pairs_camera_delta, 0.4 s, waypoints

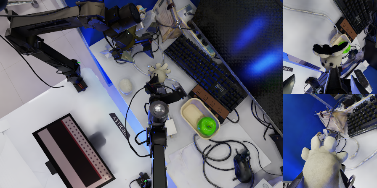R 67 -54 786, 11 -84 53, 50 51 70, 46. L 3 -128 740, 53 44 72, 84 -14 -53, 78. Camera 960, -1 -25 -97

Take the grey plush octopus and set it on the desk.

R: position x=-39 y=+12 z=+25 rotation rx=-24.8 ry=-1.7 rz=-5.3 grip=-45 | L: position x=-84 y=-62 z=+18 rotation rx=+20.7 ry=+7.3 rz=+3.5 grip=+1
